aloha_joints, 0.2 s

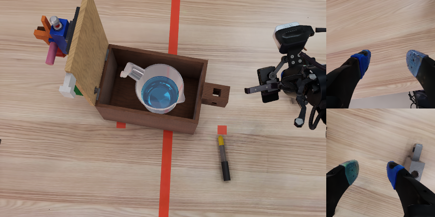R joints 45 41 -60 65 64 -2 -50, 380 -198 100, 35 15 -92, 29 -96 -4, 38. L joints -39 -95 68 108 -78 4 31, 262 322 203, 49 -1 -87, -25 -96 -13, 48. Camera 128 1 819, 24 1 -97, 6 -100 0
[-0.679, -1.667, 1.183, 1.892, -1.363, 0.067, 0.545, 0.51, 0.782, 0.719, -1.049, 1.128, 1.109, -0.033, -0.868, 0.40]

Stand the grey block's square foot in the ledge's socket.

[-0.679, -1.667, 1.183, 1.892, -1.363, 0.067, 0.545, 0.52, 0.686, 0.815, -1.024, 1.146, 1.119, -0.015, -0.744, 0.49]
